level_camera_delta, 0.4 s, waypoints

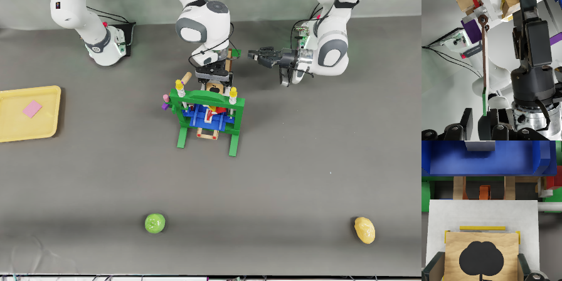R -20 946 546, -5 96 -28, -98 1 19, 72. L 127 841 640, -98 1 17, -16 -42 -89, 20. Camera 1061, -4 95 32, 100 4 0

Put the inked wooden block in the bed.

R500502497500499501460 L500500500500500500501
